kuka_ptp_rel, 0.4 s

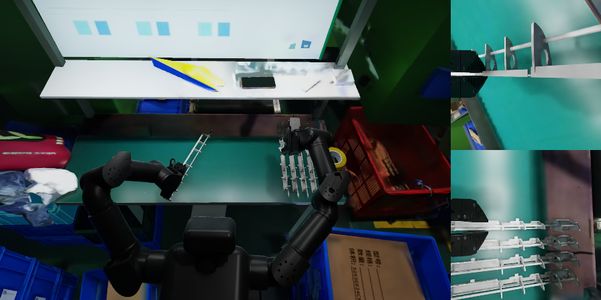R joints -100 -45 93 -53 -119 68 -27, 629 -372 95, 35 0 -94, -1 -100 0, 16. L joints -142 25 -158 -121 -43 -1 -35, 530 180 73, 67 -5 -74, 36 89 27, 4. Camera -148 -44 1255, 56 0 -83, 3 -100 2

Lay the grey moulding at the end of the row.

R: PTP_REL {A1 -0.97, A2 -6.08, A3 -1.30, A4 -16.53, A5 0.68, A6 -0.69, A7 -4.09}
R: GRIP(29.8)
L: PTP_REL {A1 -2.73, A2 2.26, A3 -0.11, A4 0.48, A5 -2.26, A6 -3.75, A7 7.95}
L: GRIP(0.0)
